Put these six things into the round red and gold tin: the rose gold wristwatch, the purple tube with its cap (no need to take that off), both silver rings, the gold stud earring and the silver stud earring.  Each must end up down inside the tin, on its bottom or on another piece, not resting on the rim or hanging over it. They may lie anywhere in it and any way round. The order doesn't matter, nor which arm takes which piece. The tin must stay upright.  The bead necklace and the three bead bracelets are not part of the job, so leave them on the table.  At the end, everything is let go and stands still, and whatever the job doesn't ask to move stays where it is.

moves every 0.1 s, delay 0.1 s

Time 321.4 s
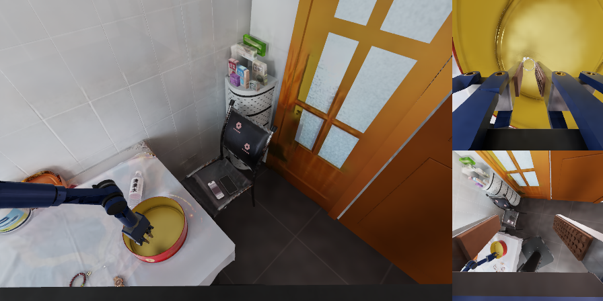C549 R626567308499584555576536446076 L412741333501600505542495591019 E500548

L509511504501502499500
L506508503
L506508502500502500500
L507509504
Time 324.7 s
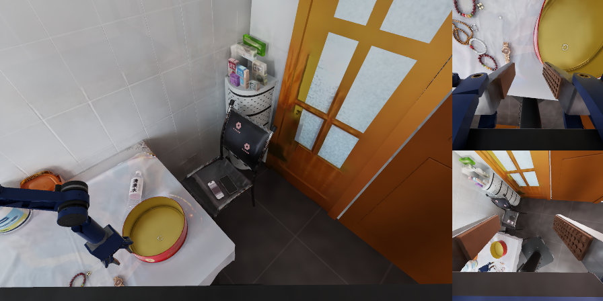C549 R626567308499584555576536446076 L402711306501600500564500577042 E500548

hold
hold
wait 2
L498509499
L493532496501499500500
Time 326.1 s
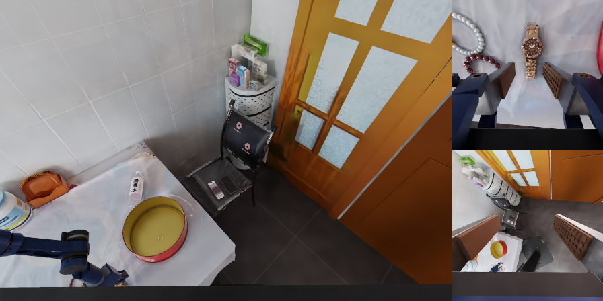C549 R626567308499584555576536446076 L392749289500600500564500577042 E500548

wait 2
L501504501500501500500
L502507501500502500500
L502509500
L501509500
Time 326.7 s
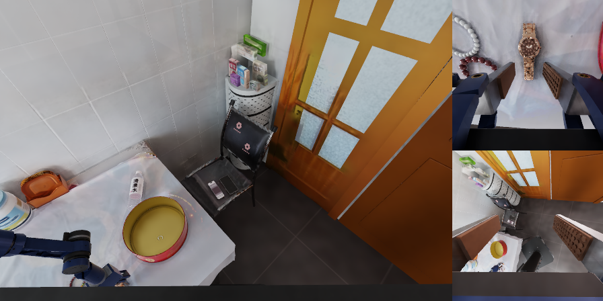C549 R626567308499584555576536446076 L392751290500600501565499576042 E500548

L500506500
L501503499
L500501499500500500470
L500500500500500500470
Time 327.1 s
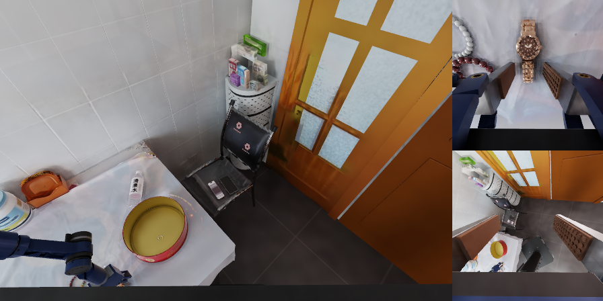C549 R626567308499584555576536446076 L393753289500600500565499576033 E500548

L500500500500500500479
L500500500500500500491
L500499500500500500491
L500499500500500500491
L500491500
L500482500
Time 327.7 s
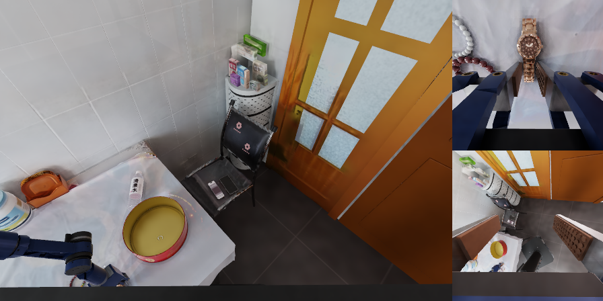C549 R626567308499584555576536446076 L393752289500600500565500576021 E500548

L501472510500499500490
L503466519500498500490
L506463530501497500490
L507463537501497500490
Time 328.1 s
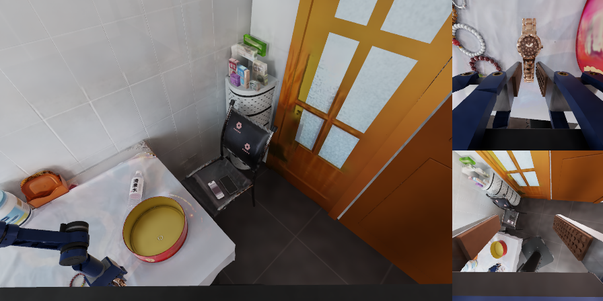C549 R626567308499584555576536446076 L394739296500600500563500578021 E500548

L509464542501497500490
L509465543501497500490
L510466543501497500490
L509467544501497500490
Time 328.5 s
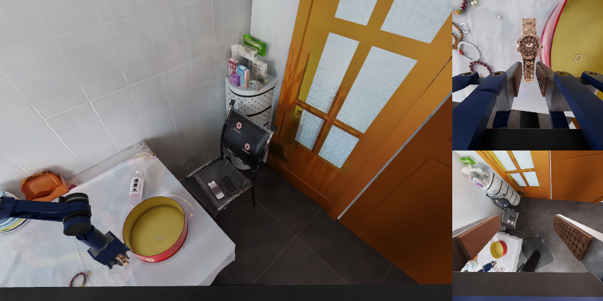C549 R626567308499584555576536446076 L397724313500600501559499581021 E500548

L510468544501497499490
L510469544501497499490
L508473539500497500490
L507477533501497500490
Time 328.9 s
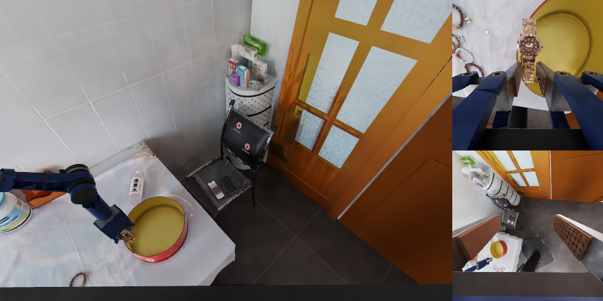C549 R626567308499584555576536446076 L401711330501600501556499583021 E500548

L505487518
L502497505
hold
hold
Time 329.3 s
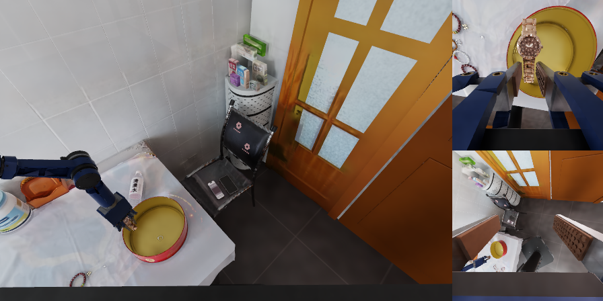C549 R626567308499584555576536446076 L403708335501600502555498584021 E500548

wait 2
L500502501500499500490
L501511504500496500490
L502523509500492499490
L504533511500489499490
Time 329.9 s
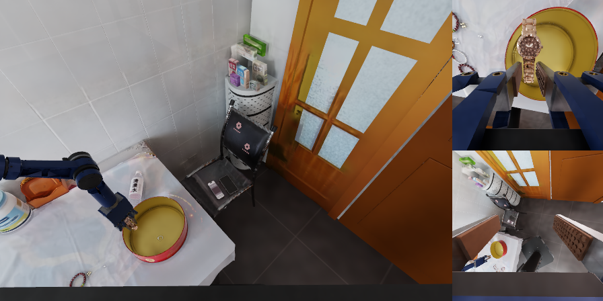C549 R626567308499584555576536446076 L403713337501600503549497587021 E500548

L504540511500486499490
L503544511501485499490
L504546507501485499490
L503546504501484499490
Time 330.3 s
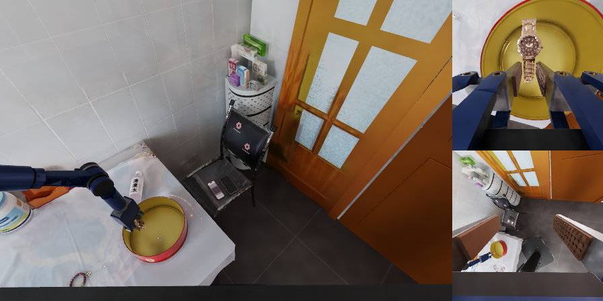C549 R626567308499584555576536446076 L404731342502600504529495596021 E500548

L502543502501484500490
L502539500502486500490
L502532498502489500490
L500522497501492500490
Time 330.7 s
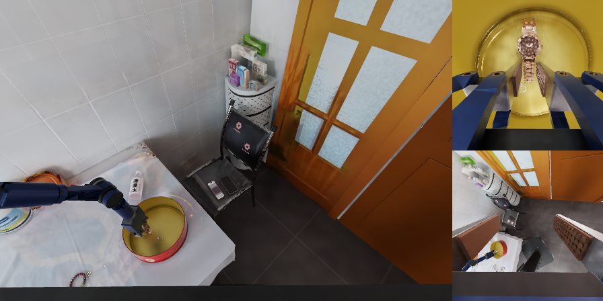C549 R626567308499584555576536446076 L404747343501600508508492599021 E500548

L500513498500495500490
L500505498
hold
hold
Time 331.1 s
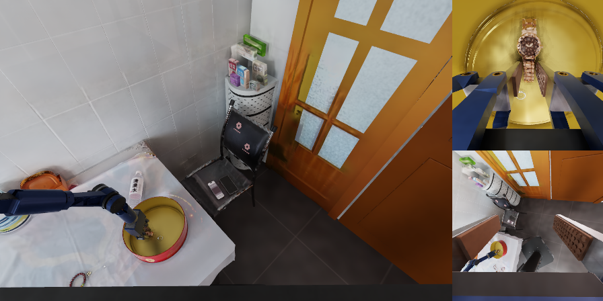C549 R626567308499584555576536446076 L404750343501600508503492600021 E500548

hold
hold
L500500500500500500517
L500500500500500500517
L500500500500500500514
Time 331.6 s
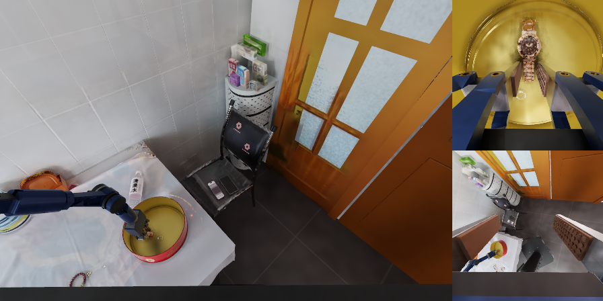C549 R626567308499584555576536446076 L405751343501600508503492600034 E500548

hold
hold
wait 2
L500491500
L500482500
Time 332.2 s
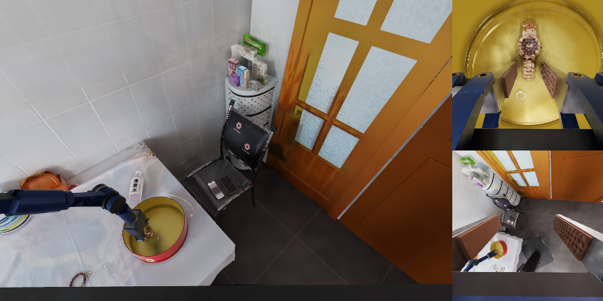C549 R626567308499584555576536446076 L405750342501600507503493600036 E500548

L495471499500494500500
L491464496499489500500
L482462491499488500500
L476462485499487500500
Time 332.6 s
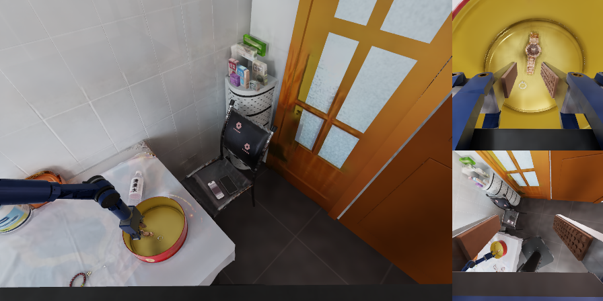C549 R626567308499584555576536446076 L402736340500600506489494599036 E500548

L470464481499487500500
L469468481499487500500
L470473481499487500500
L475478484499487500500
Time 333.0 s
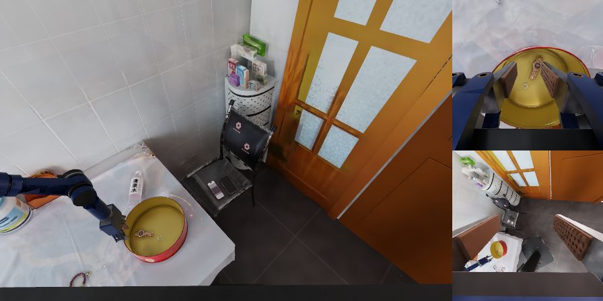C549 R626567308499584555576536446076 L390722331500600504469496595036 E500548

L485488491499493500500
L495497498
hold
hold
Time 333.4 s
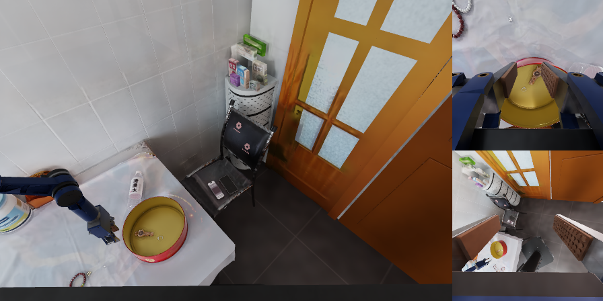C549 R626567308499584555576536446076 L386719329499600504464496593036 E500548

hold
L498505496499499499500
L490518485497496498500
L479532472496492497500
L468542464496489497500
L456546461497488498500
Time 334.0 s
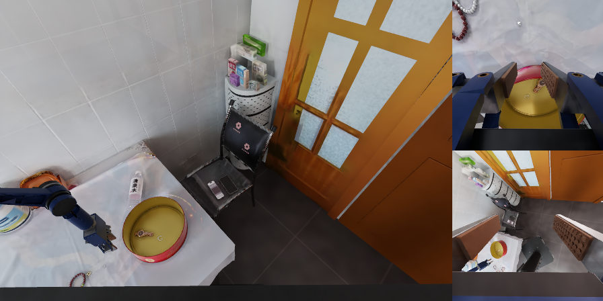C549 R626567308499584555576536446076 L378731320504600499455502589036 E500548

L445545459498488500500
L440539460500489503500
L449528469501491504500
L467516479500495504500
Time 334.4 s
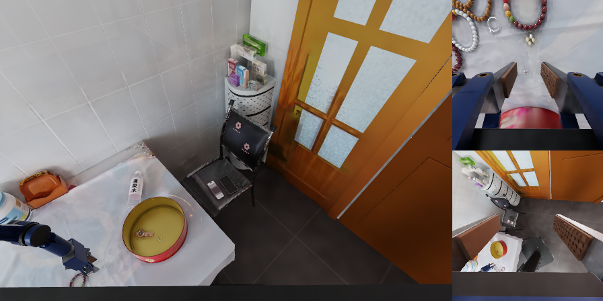C549 R626567308499584555576536446076 L355747304502600500442501581036 E500548

L487506491500497502500
L498501498
hold
hold
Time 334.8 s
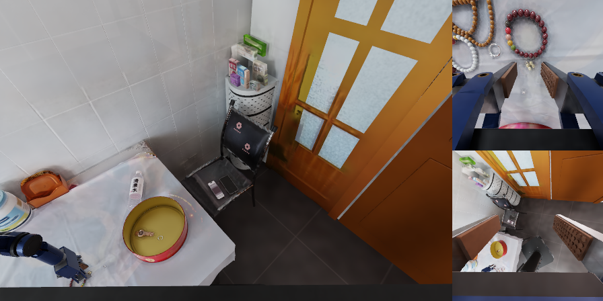C549 R626567308499584555576536446076 L352749302500600500440500580036 E500548

hold
L500503501
L500507502
L501510501
L501511500
L501507500
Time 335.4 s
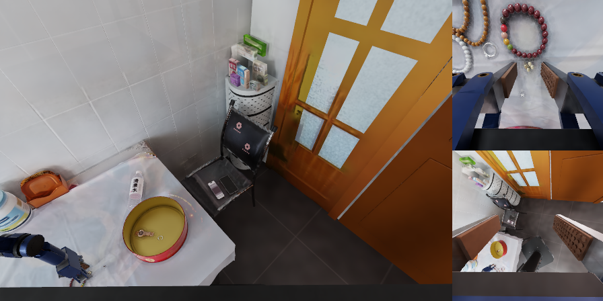C549 R626567308499584555576536446076 L352753303500600500440500580036 E500548

L501503500
L500501500500501500472
L500501500500501500472
L500500500500500500481
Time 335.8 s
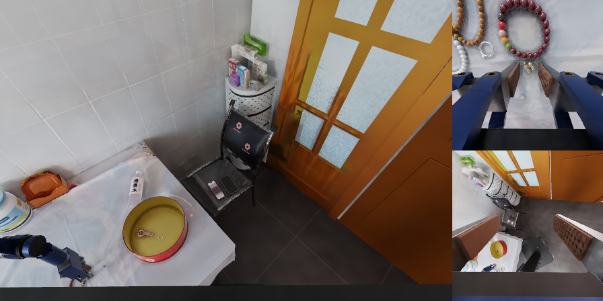C549 R626567308499584555576536446076 L352753303500600500440500580015 E500548

L500499499500500500495
L500499500500500500495
L500499500500500500494
L500491500
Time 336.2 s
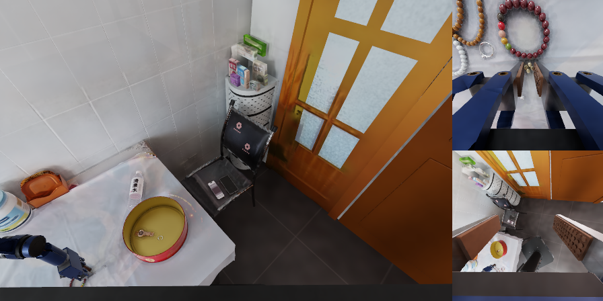C549 R626567308499584555576536446076 L352753303500600500440500580015 E500548

L500482500
L509476506
L519473510
L528470515
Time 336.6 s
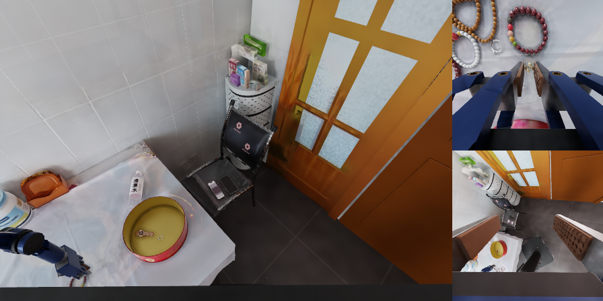C549 R626567308499584555576536446076 L357744304500600499439500579015 E500548

L532469518
L534470519
L535471519
L536471519
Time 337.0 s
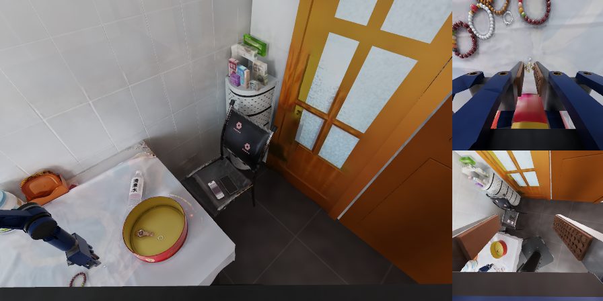C549 R626567308499584555576536446076 L371732311500600499439500579015 E500548

L537471519
L537471519
L537472519
L533476517
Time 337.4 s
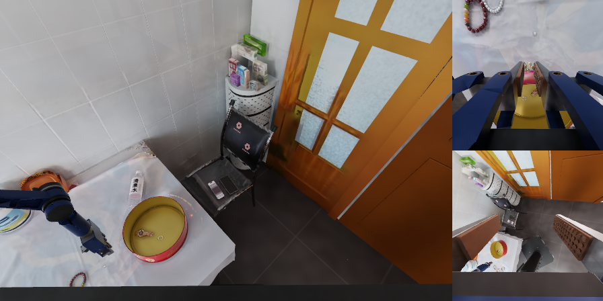C549 R626567308499584555576536446076 L385720318499600499439500580015 E500548

L528479515
L515489508
L504497503
hold
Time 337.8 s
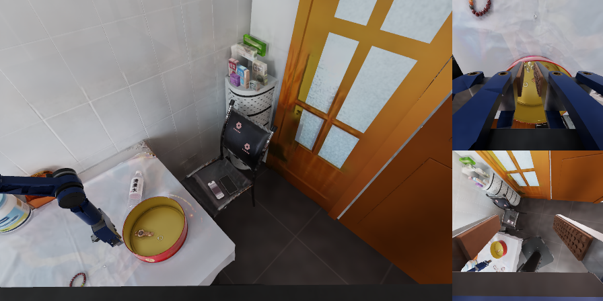C549 R626567308499584555576536446076 L393715322500600500440500580015 E500548

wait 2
L501502501500499500490
L504510505500496500490
L508521509500493500490
L513530512500491500490
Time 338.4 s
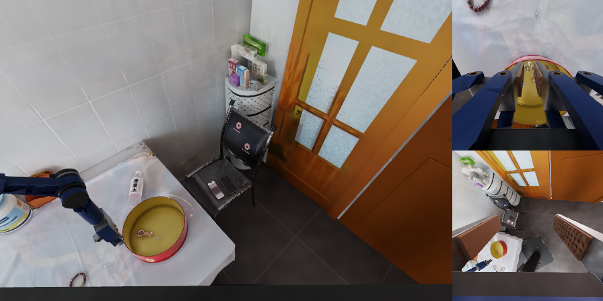C549 R626567308499584555576536446076 L394719324499600500436499577014 E500548

L517535513500488499490
L522539512499486499490
L524541510499486500490
L527539508500487500490
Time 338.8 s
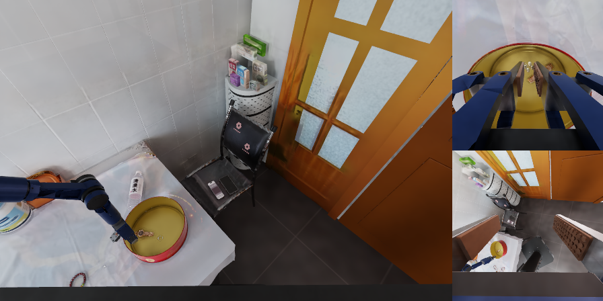C549 R626567308499584555576536446076 L402735330500600500421500562014 E500548

L527535505500487500490
L526531502500488500490
L522525500500490500490
L518518499500492500490
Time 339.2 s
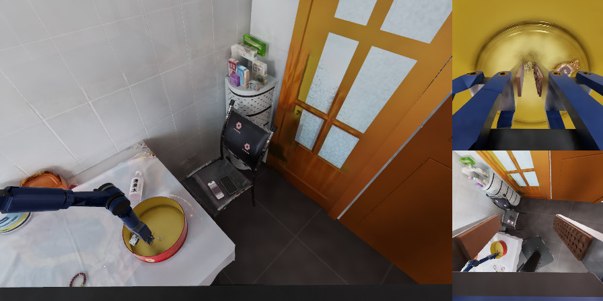C549 R626567308499584555576536446076 L412749332500600500411500546014 E500548

L511510499500495500490
L505504499
hold
hold
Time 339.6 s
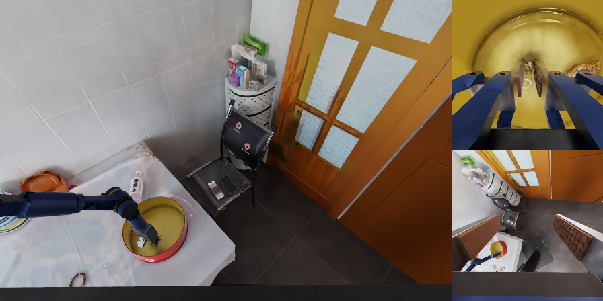C549 R626567308499584555576536446076 L415751332500600500410500543014 E500548

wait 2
L499500500500500500515
L500500500500500500515
L500500500500500500513
hold
